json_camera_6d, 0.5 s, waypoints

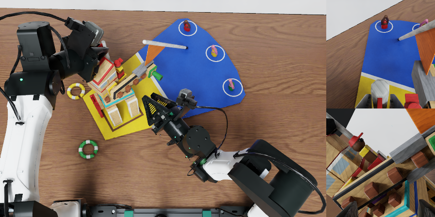R -35 -28 765, -65 -74 17, 46 -21 86, 45. L -153 -149 702, 55 -43 72, 76 61 -21, 14. Camera 893, 3 -36 -93
{"right": {"position": [-0.035, -0.028, 0.765], "rotation": [0.607, -0.635, -0.478, 0.463, -0.206, 0.862], "gripper": 0.045}, "left": {"position": [-0.153, -0.149, 0.702], "rotation": [0.348, -0.662, -0.664, 0.761, 0.613, -0.213], "gripper": 0.014}}

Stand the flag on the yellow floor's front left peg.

{"right": {"position": [-0.035, -0.028, 0.765], "rotation": [0.606, -0.636, -0.477, 0.464, -0.205, 0.862], "gripper": 0.045}, "left": {"position": [-0.164, -0.148, 0.671], "rotation": [0.353, -0.627, -0.695, 0.762, 0.624, -0.176], "gripper": 0.022}}
